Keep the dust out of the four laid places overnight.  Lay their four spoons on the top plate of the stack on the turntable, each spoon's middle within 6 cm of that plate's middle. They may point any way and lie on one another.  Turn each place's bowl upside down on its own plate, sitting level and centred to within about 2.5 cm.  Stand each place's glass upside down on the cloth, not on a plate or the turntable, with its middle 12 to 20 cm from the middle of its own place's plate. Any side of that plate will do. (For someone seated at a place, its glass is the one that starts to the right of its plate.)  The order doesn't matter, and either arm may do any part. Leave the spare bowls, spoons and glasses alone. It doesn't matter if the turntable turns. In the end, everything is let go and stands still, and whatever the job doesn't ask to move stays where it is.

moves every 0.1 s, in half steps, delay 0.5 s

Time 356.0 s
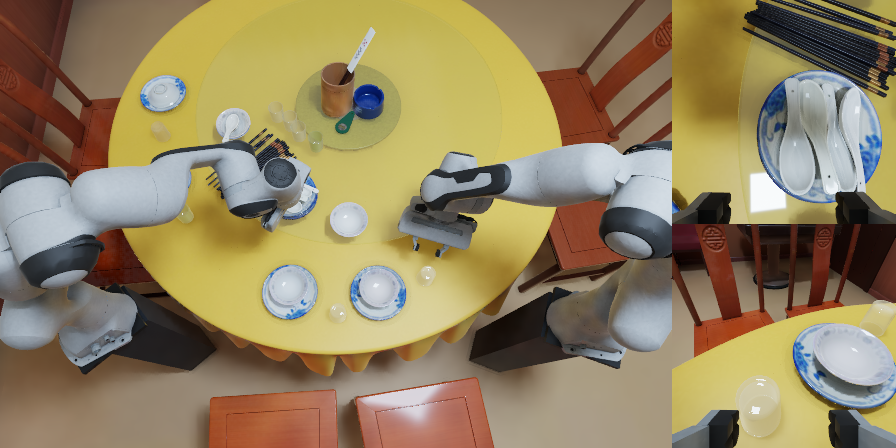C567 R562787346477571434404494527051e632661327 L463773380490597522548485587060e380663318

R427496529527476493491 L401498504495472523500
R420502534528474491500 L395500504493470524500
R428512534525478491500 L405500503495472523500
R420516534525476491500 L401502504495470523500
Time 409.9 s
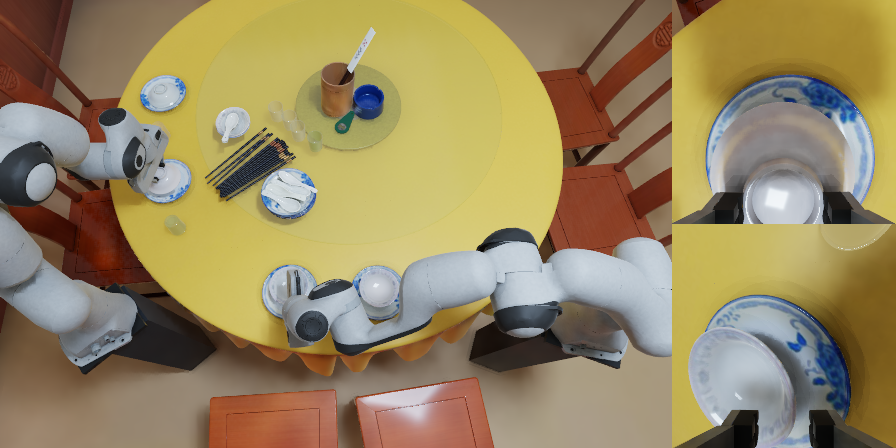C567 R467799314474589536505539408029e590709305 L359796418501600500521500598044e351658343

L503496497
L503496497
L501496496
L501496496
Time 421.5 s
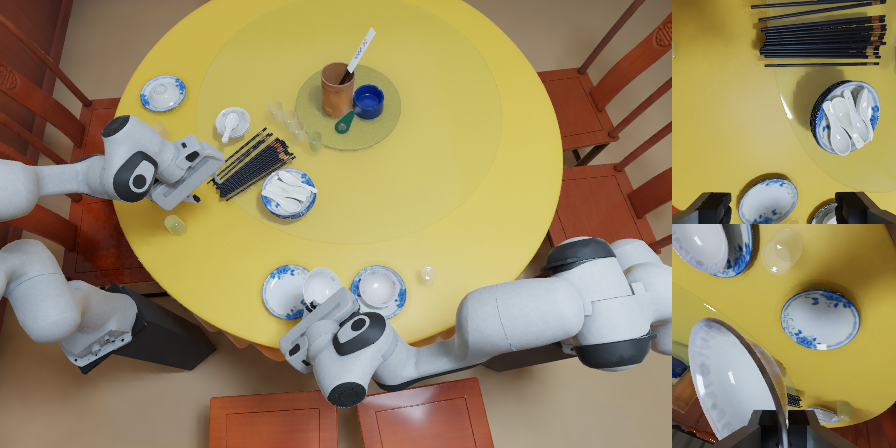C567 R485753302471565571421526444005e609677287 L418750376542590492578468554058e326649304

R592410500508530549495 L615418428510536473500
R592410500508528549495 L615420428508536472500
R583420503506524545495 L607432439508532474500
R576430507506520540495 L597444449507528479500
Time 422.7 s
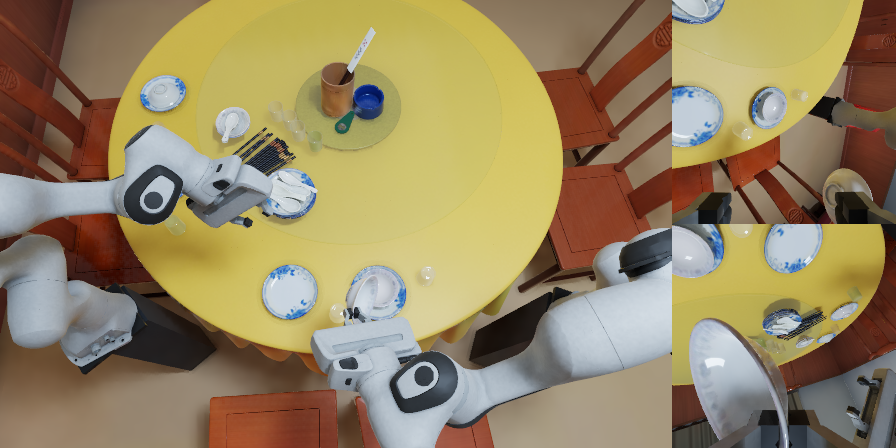C567 R508718293469540586407469481005e631659285 L460715342566570473574433508058e325649306

R554446513505510532495 L584464462504518482500
R548456513505508527495 L573472471504514484500
R548456513503506528495 L575472469504514484500
R545454513502506530495 L579470468503514483500
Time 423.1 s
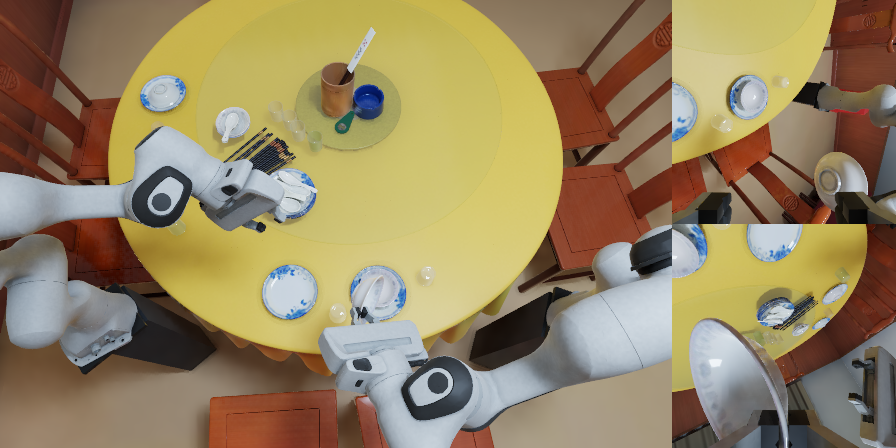C567 R511711292468535588411456485005e635657286 L468709335569565468569427500058e329649307

R547448515502506533495 L587466462503516480500
R544456515503506525495 L575474469504514484500
R541456515503504528495 L579474468503514483500
R538454515503504531495 L580472466504516482500
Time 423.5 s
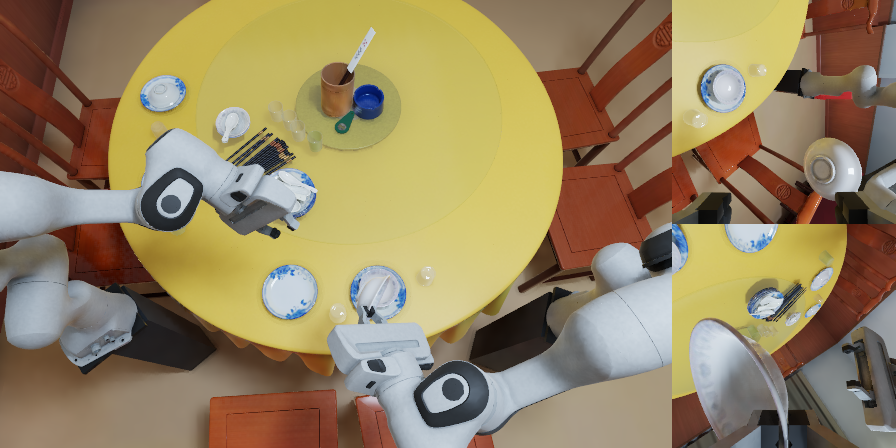C567 R514705291467531589417445488005e638656287 L476703330571560464563422494058e333648308

R537450516503504534495 L589468461503516477500
R537460516503504525495 L577476469503512483500
R533462518503502525495 L576480471503512483500
R529466519502502524495 L570484474501512484500
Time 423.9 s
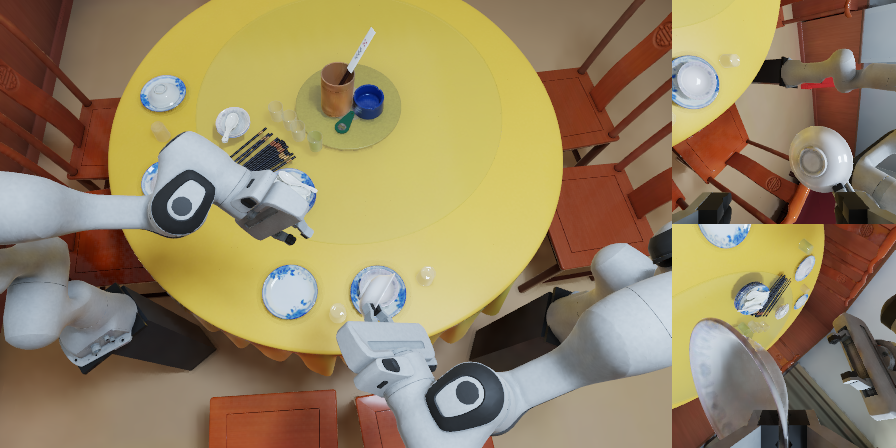C567 R516698291465527590425434491005e641654288 L484697324574554459554417489058e338648309

R526470519503502523495 L568484476501510484500
R524474521503502520495 L563486478500510486500
R524478521505502518495 L556490482500508489500
R524482518504502515495 L548496488500506492500
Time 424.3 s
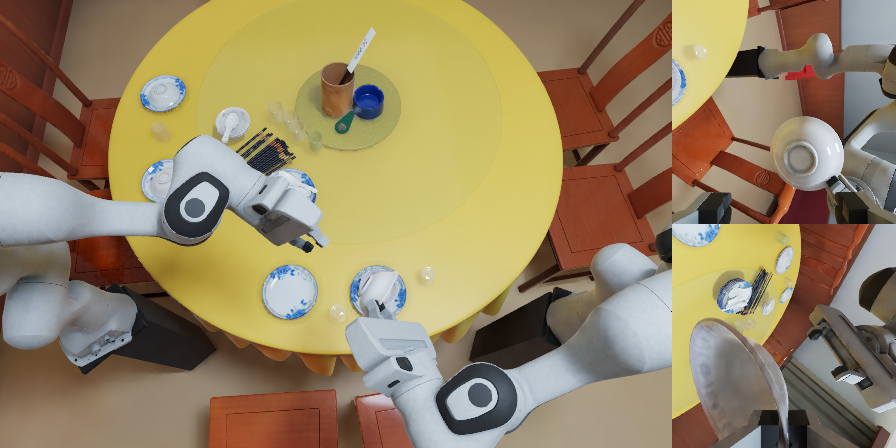C567 R517691291463522590436424492005e644653290 L493692317575547454545412484058e344649309

R524486518504502513495 L544500492500504492500
R524488518503502511495 L540500494501502493500
R523490519504502510495 L537502494500502494500
R523488519504502510495 L535502492500502494500
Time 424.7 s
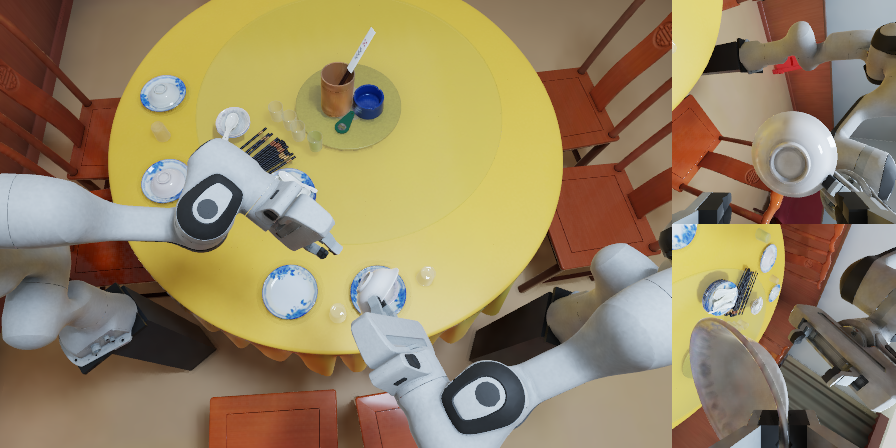C567 R517685292461518590445417493005e645653291 L500688312576541449536409481058e350650309

R522488521503502508495 L535502492500504494500
R522490521503502508495 L534504494500504494500
R523492519503502506495 L530506498
R521494518503500506495 L525508502
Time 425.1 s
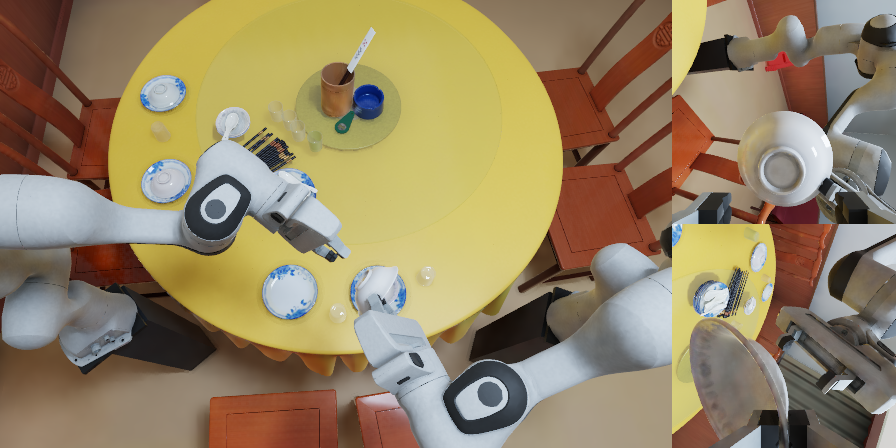C567 R517684292460516590449414493005e646652291 L503686310576538447532408480058e353650309

R521496518 L521510504
R521498518 L520510503
R521500518 L517510503
R521500518 L513506504
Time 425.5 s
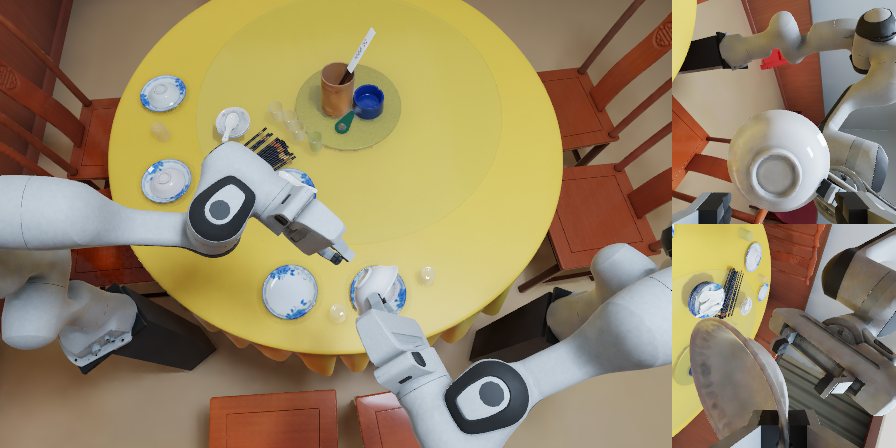C567 R517682292460515590452413493005e646652291 L506685308576536445530407479058e355651309

R517502514 L507502504
R511500508 L501498504
R506500503 L497498503
L496498501
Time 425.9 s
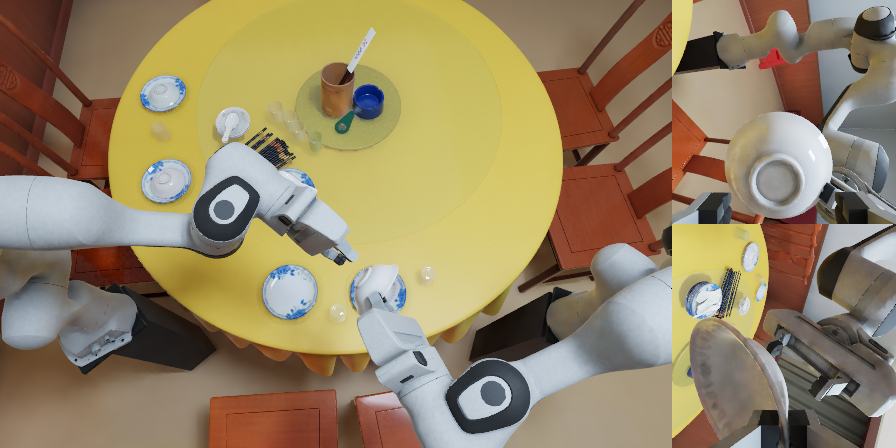C567 R517681292459514590454412493005e647652292 L508685308576535445529406479058e357651310

R497500497 L496500499
R496500496 L496500499
R496500496 L496500499
R494500497 L496500499
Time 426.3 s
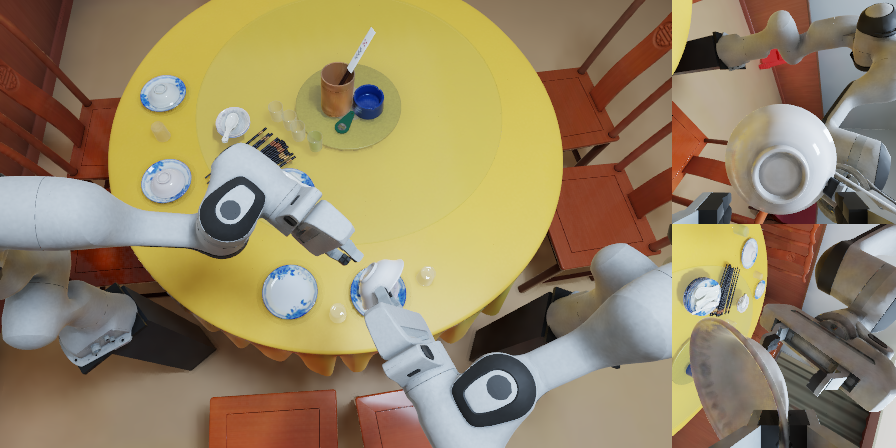C567 R520682295459513590454411492005e649651293 L509686308576535445529406479058e358652310

R496500499 L494500500
R496500499 L494500500
R496500499 L494500500
R496500499 L494500500
R496500499 L494500500
R496500499 L494500500
R496500499 L494500500
R496500499 L494500500
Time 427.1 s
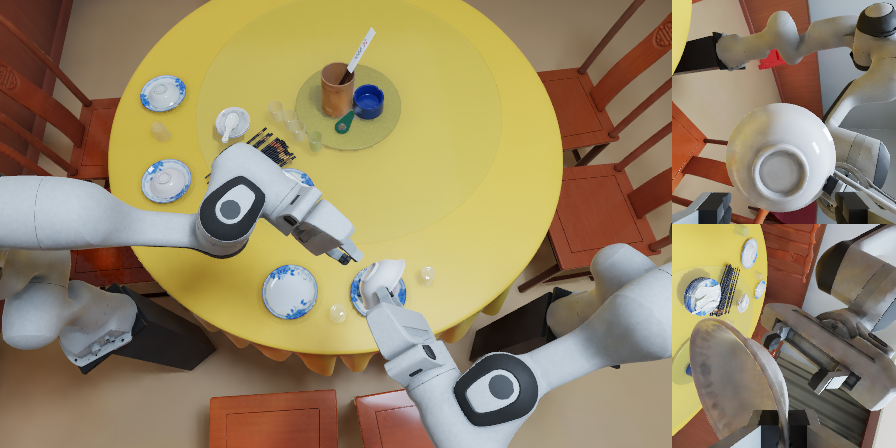C567 R520682295459513590454412492005e649651294 L509686308576535445528406479058e358652310

R496498499 L497502500
R496498499
R497498500
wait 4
L506500497
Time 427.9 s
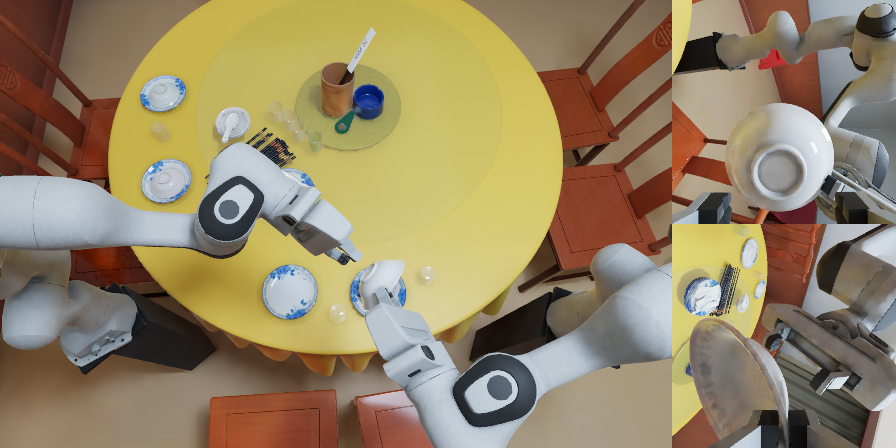C567 R520682294459513590454412492005e649651293 L509686308576535445528406479058e358652310

L510502496501500501500
L513504493
L518506490501500504500
L522508488503500506500
L525510488503500506500
L530512490504498507500
L535512490504498507500
L538510490503498506500
L539508488503496506500
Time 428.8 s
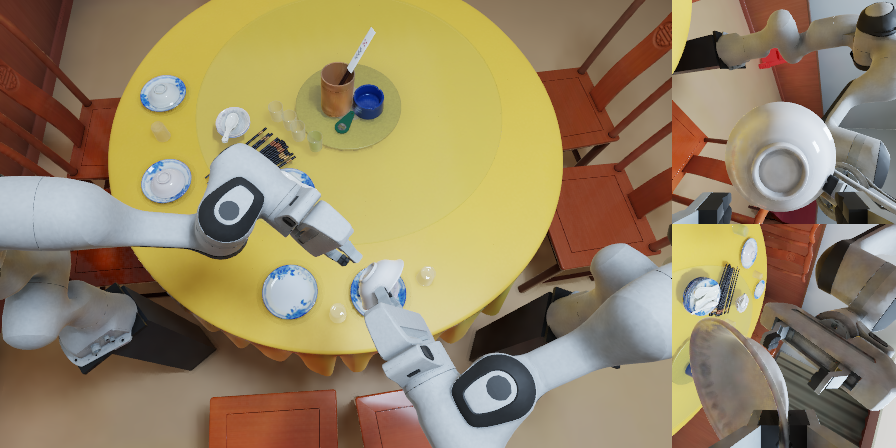C567 R520682294459513590454411492005e649651293 L509686308576535445529406479058e358652310

L542508488501496504500
L539508488
L541508487
L542510488
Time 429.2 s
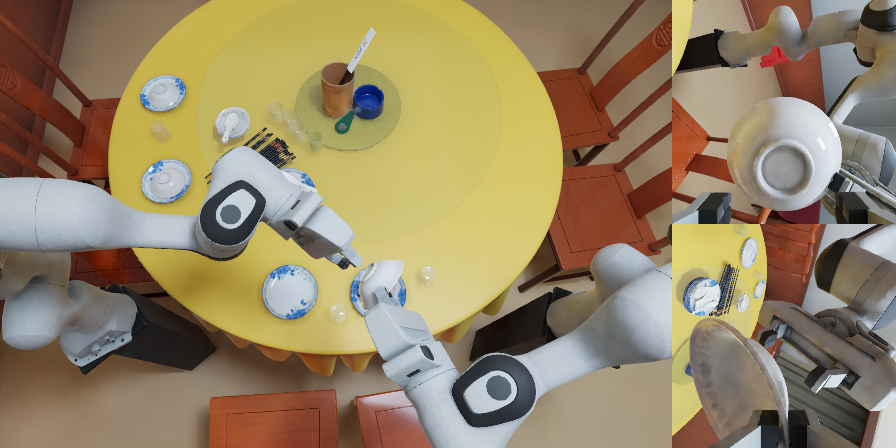C567 R520682294459513590454411492005e649651293 L509687307575537444529407478058e358652310

L541508490
L537506491
L534504494
L530502495
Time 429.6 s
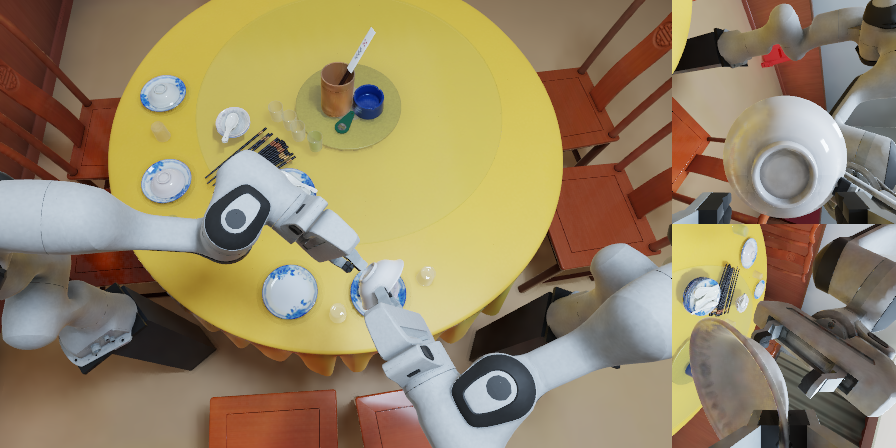C567 R520682294459513590454411492005e649651293 L511688305575537445530407477058e360652309

L528500497
L525500497
L525500497
L524502495
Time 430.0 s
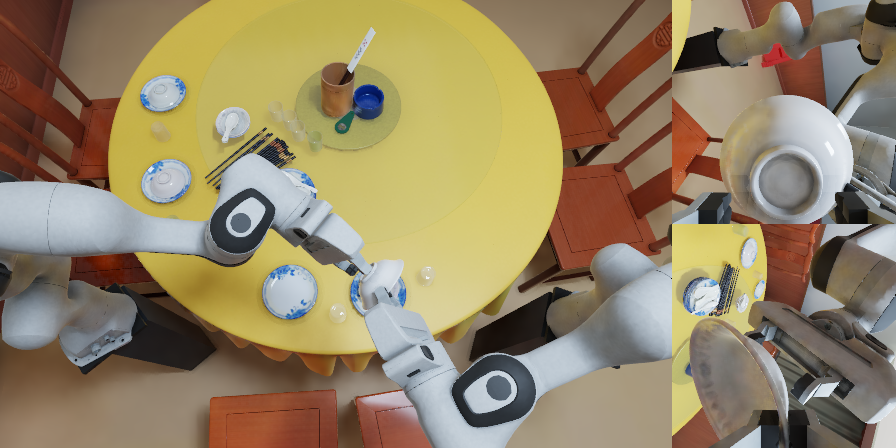C567 R520682294459513590454411492005e649651293 L513689304574537445530407477058e362653309

L518504498
L511502500
L503500503
hold
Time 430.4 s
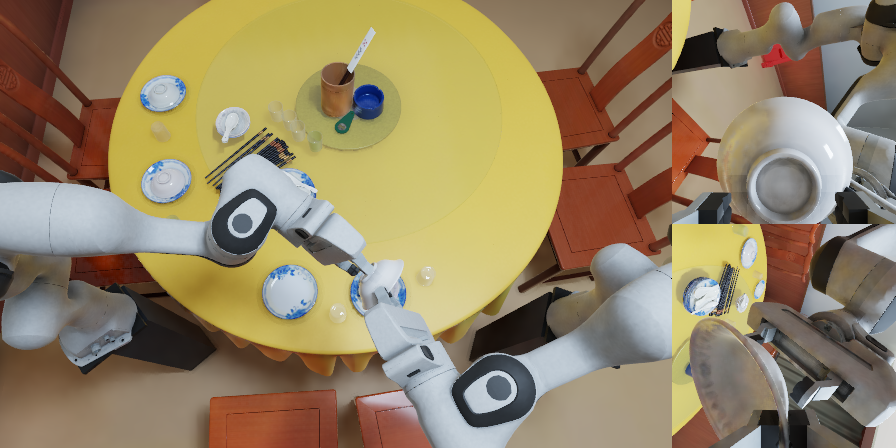C567 R520682294459513590454411492005e649651293 L513689304575537445530407478058e363653309

L496498501
L496498501
L496498501
L496500501
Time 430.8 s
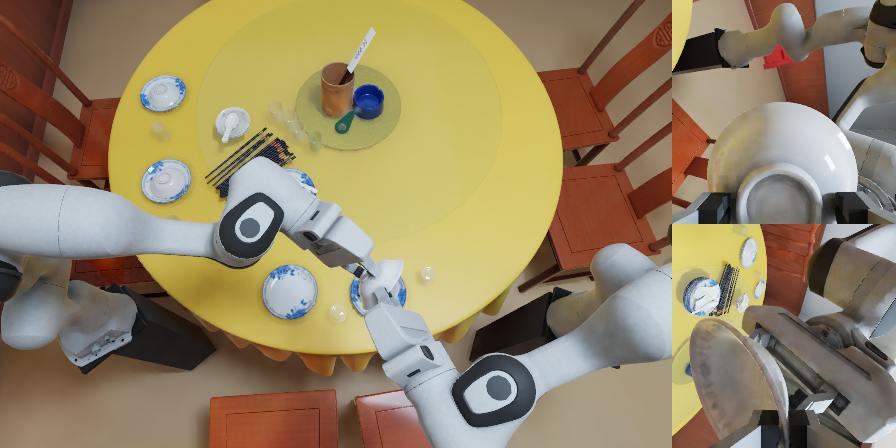C567 R520682295459513590454411492005e649651293 L517690303575538446531408478058e366654309

L494500500
L494500500
L496500499
L496500499
L496500499
L496500499
L496500499
L496500499
L496500499
L494500500
L492502500
L487504502
L489506500
L490504502
L494504500500502500482
L494502500500502500482
L496502499500502500493
L496502499
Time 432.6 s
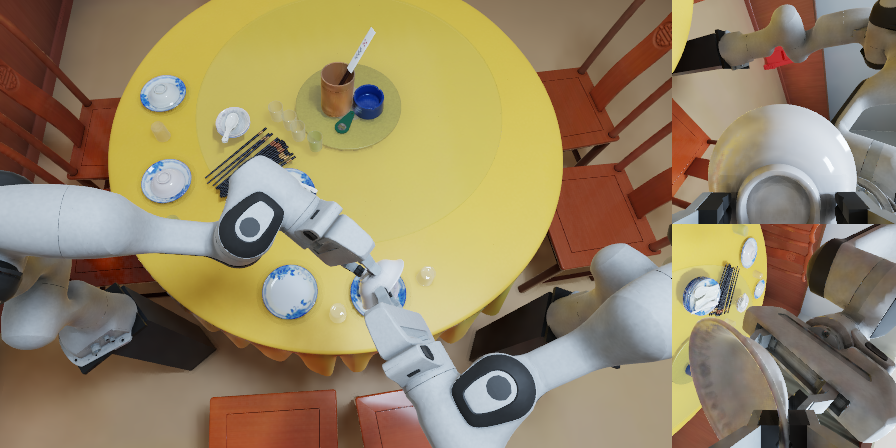C567 R520682295459513591454411492005e649651293 L517689304575539446531408478058e366654309

L496502499
L496502499
L496502499500502500486
hold
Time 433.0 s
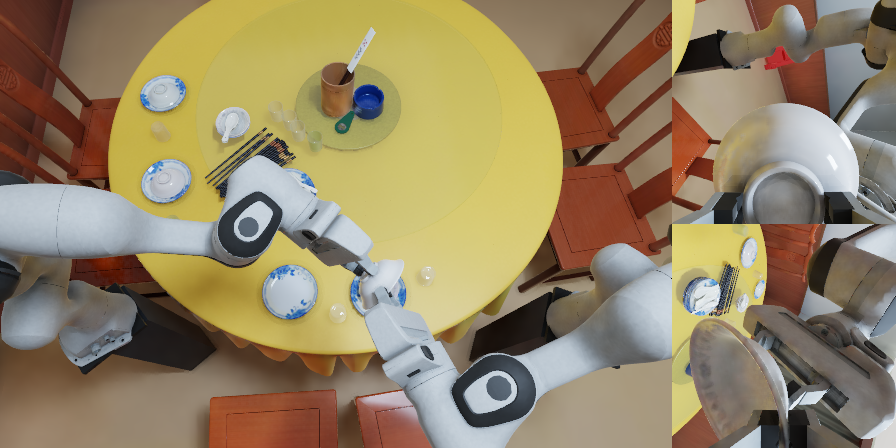C567 R520682294459513590454411492005e649651293 L516690304575539446532408478045e365654309

hold
hold
hold
hold
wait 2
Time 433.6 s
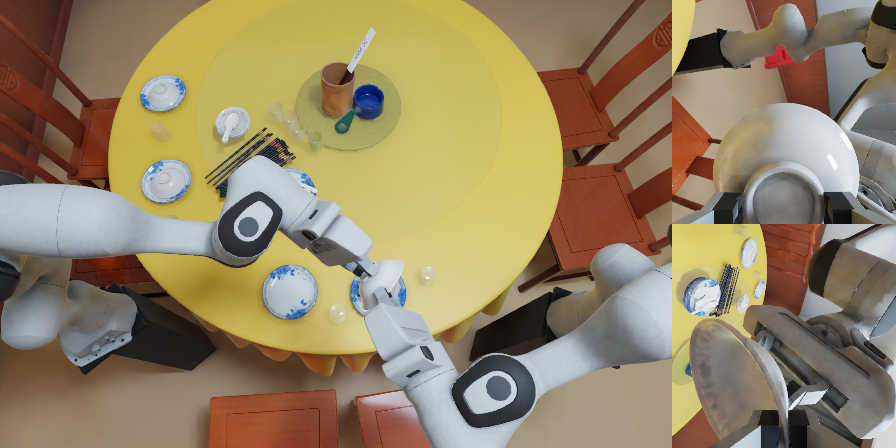C567 R520682294459513590454411492005e649651293 L516690304575539446532408478044e365654309

hold
R503498500500502500535
R503498500500502500535
R503498500500502500529
R503498500500502500507 L504494504
L507492504
L507494504
L507494504
L509496503
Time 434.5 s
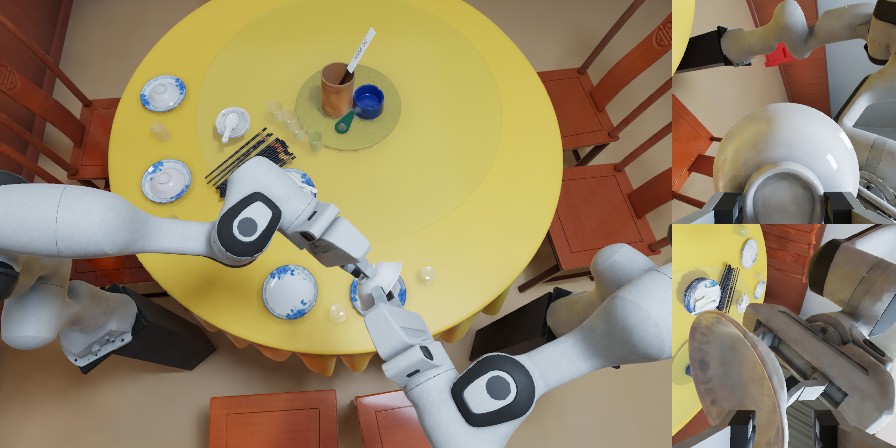C567 R520682294459513590454411492037e649651293 L515691303574539445532408477044e365654309

L509496503
R503496489 L499492507
R507496479 L490488513
R518492456 L471494524506500506490
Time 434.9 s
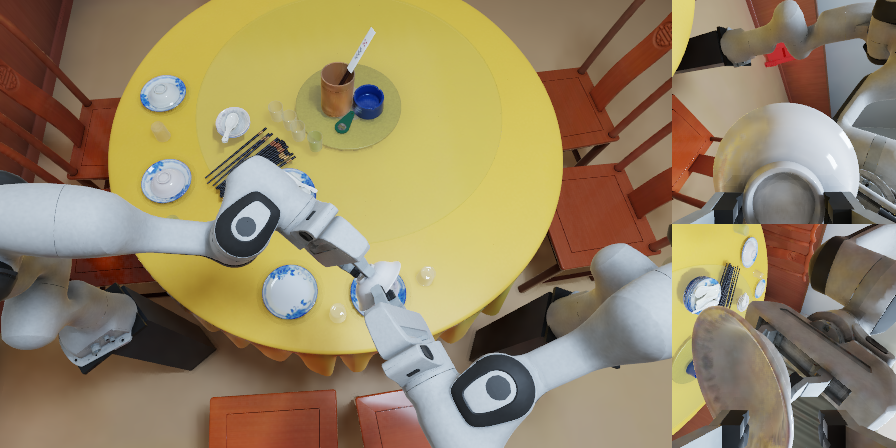C567 R520682295460513591454412492040e649651293 L514690303574539445532408477044e364654309

R526490436499498501500 L451500533511504511490
R529488430493492504506 L434530533522508521490
R529488433490486507506 L423556531526512528490
R525490452489486509505 L432560521523510525490
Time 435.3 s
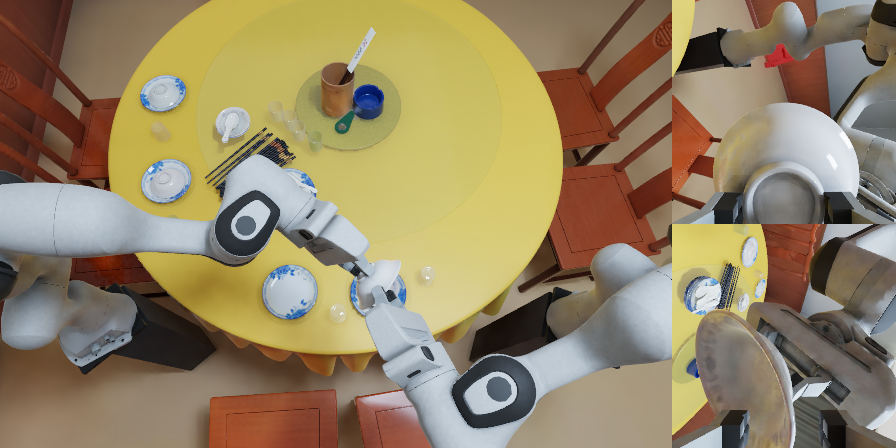C567 R520682294460513591454412492040e649651293 L515690304574539445531408477044e364654309

R526494470486484512510 L435572515522510524490
R527500481482482513510 L439582511523510522490
R528506483479478516506 L438590512524512524490
R524508490483482512500 L451568508519508518490
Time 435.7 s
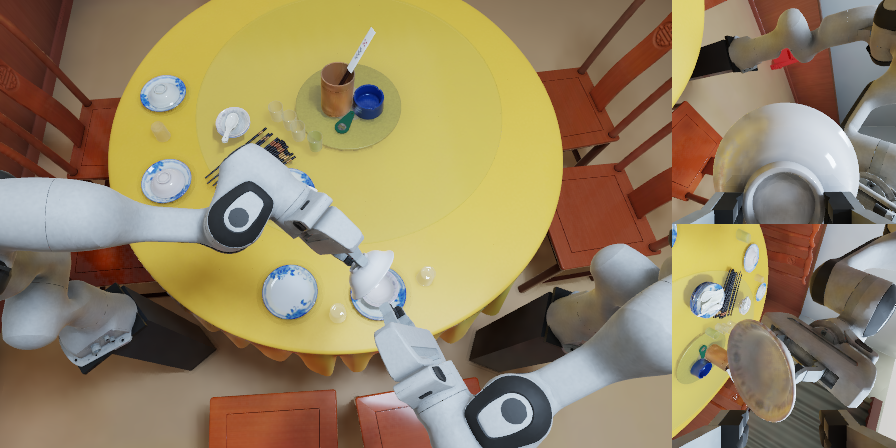C567 R523681285458514590454411492042e650651292 L510690309572546447534411470044e361653310

R528508491483480512506 L452568509519508518490
R531508491480478512506 L449570509520508517490
R534510491478476514505 L444582512523510519490
R531510494480480512500 L453566511519506515490
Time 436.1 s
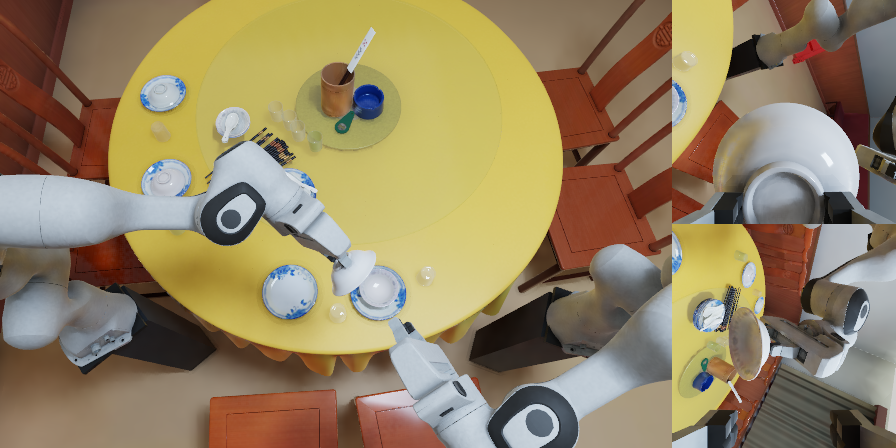C567 R526678280452517586459409495053e654650294 L503700312564559450541419457044e358652310

R533508498480480512500 L453568511519506515490
R531506500479478510500 L455572512520508514490
R533506501478476512500 L451582513524508515490
R528508502480480509500 L461566512520506511490
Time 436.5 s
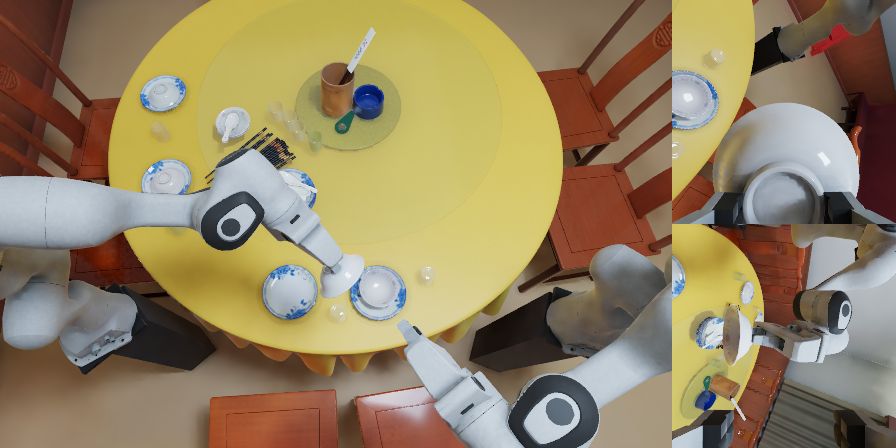C567 R529677278444521580464407499057e659649298 L498711314556569454545428448044e357651310

R524506510480480509500 L461570512520506511490
R519504512479480510500 L461576512523508511490
R516504513476480510500 L458586515524510512490
R511506511482484507500 L468570510520508508490
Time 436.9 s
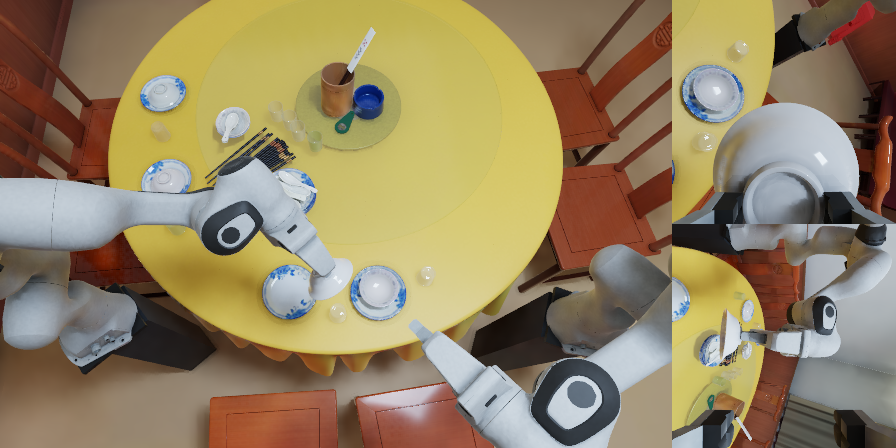C567 R533676277436525573468405505057e665649304 L492722315549576457548436440044e357651310

R509508508485486507500 L470574510521510510490
R503510506487486504500 L470582510523510511490
R500510503489488506500 L469594512524512512490
R499510504490490504500 L477578509519508510490
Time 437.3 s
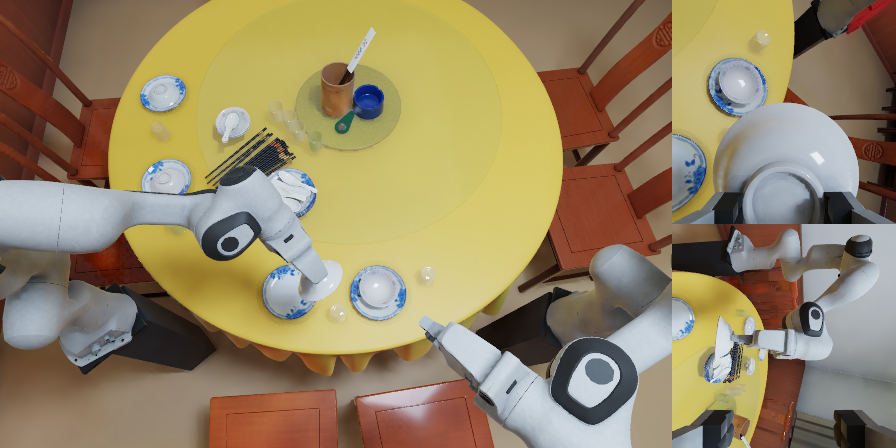C567 R536674278431528566471405510057e671649309 L487731317543582462550443434044e357651310

R500512503493492504500 L477580506520510511490
R500514500494494503500 L476584507523512511490
R500514500497494503500 L473592507524512512490
R499514499497494503500 L480576503519508510490
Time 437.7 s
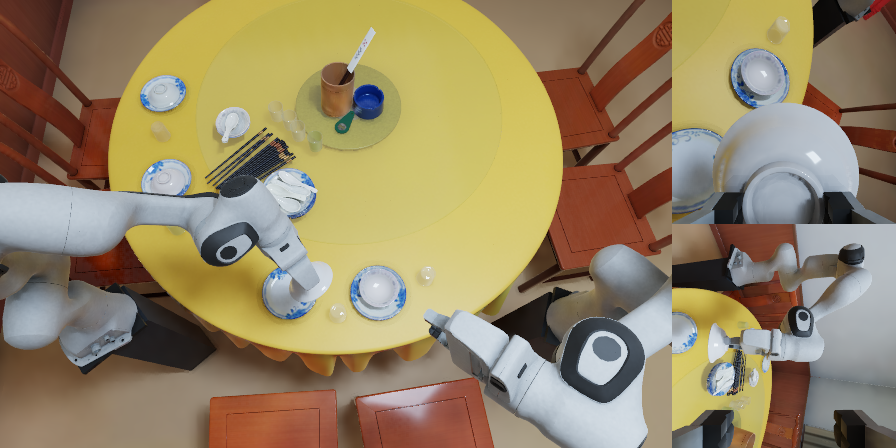C567 R537673279426531559473405516057e675649313 L481742319535588468550454427044e357652310

R499514499497494503500 L480580503517508511490
R500510500 L480584503519508512490
R500506500 L476594505523508514490
L483576503520506511490
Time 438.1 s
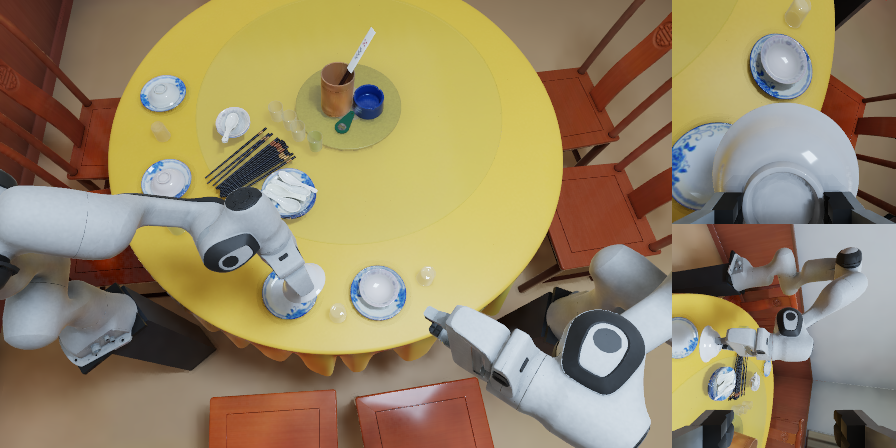C567 R537673280425532558473405518057e676650314 L476753321528593474548464420044e360652311

L483580503519506512490
L482584505519508512490
L479594507521508515490
L483578506517506511490
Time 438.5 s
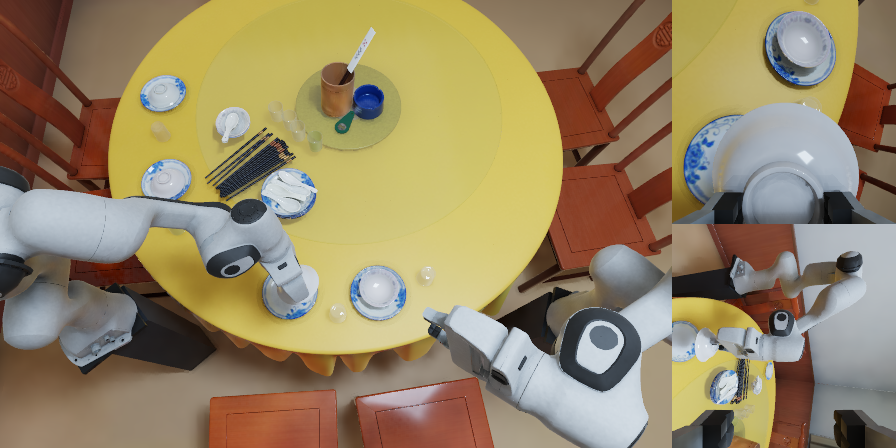C567 R537674280424533556473405519057e676650315 L473763322521595479547471416044e364654311

L487576504517506511490
L492570503516506510490
L492566503516506510490
L494560503514504508490
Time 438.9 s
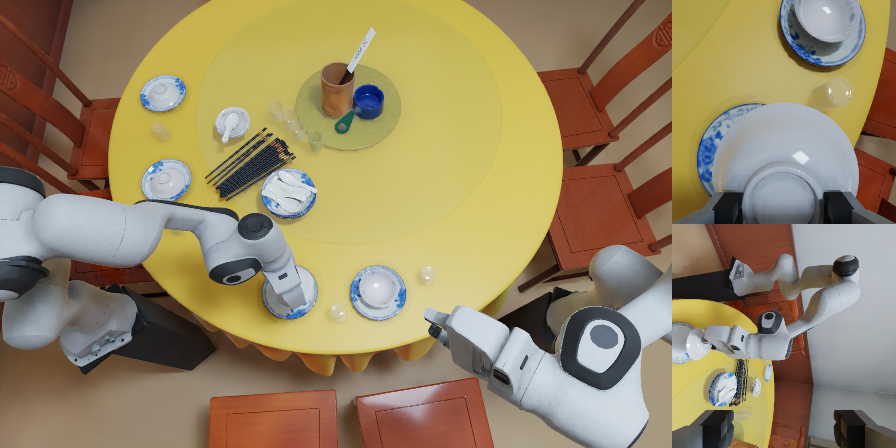C567 R537675280423532555474405518057e677650316 L468775323512598487544483412044e369656311

L497552503513504507490
L503542503511502503490
L506534503511502503490
L507530501510502501490
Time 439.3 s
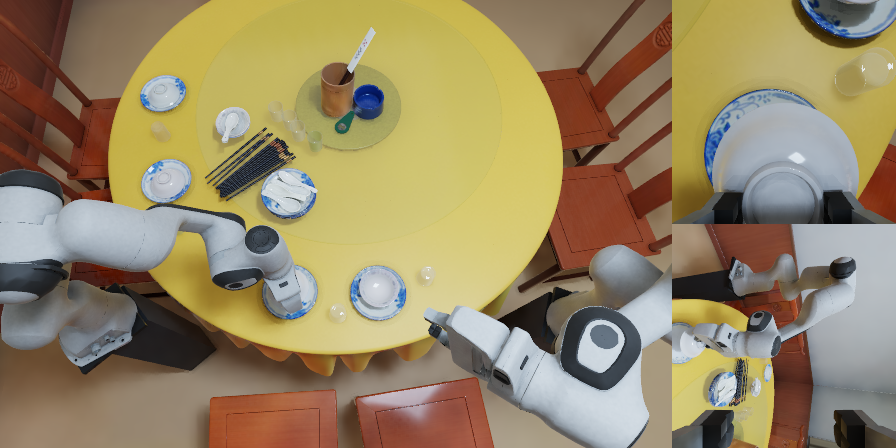C567 R537675280423532555474405518057e677650316 L465785324506600493542491410044e375659311

L508530500509502503490
L510530501509502503490
L510532501509502503490
L511530503509502503490
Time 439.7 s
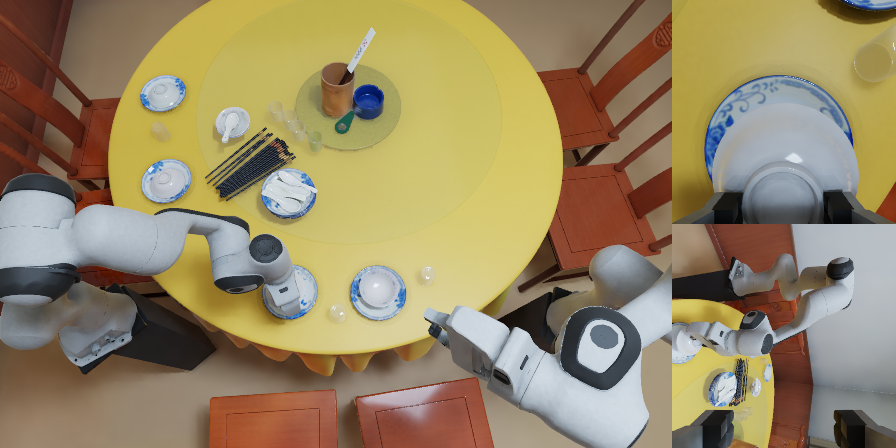C567 R537675280423532555474405518057e677650316 L463792324501600497540497409044e379661311

L513524501507502501490
L513518501506502500490
L513512501507502498490
L511510500506502497490
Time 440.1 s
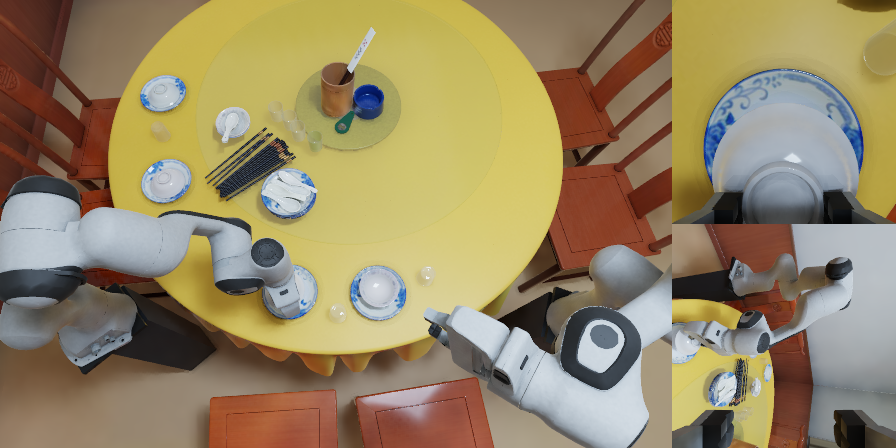C567 R537675280423532555474405518057e677650316 L462795324499600499540500408044e381662310

L511510500
L510510498
L507510498
L506506500
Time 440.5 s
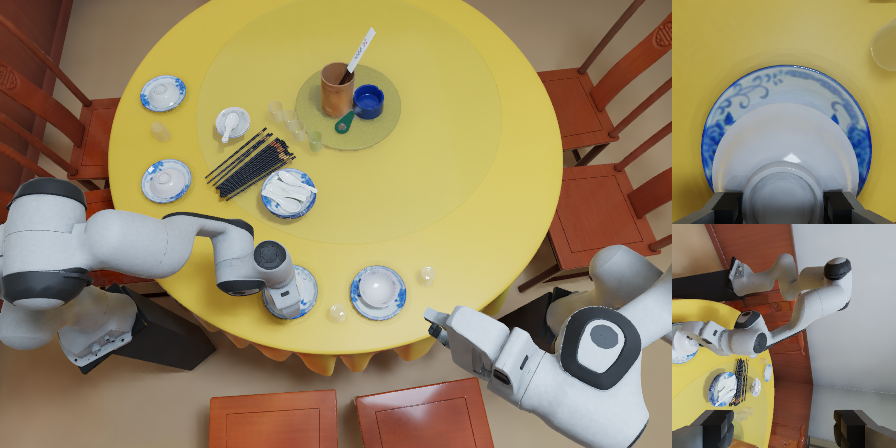C567 R537675280423532555474405518057e677650316 L462797324497600500539501408044e382663310

hold
hold
hold
hold
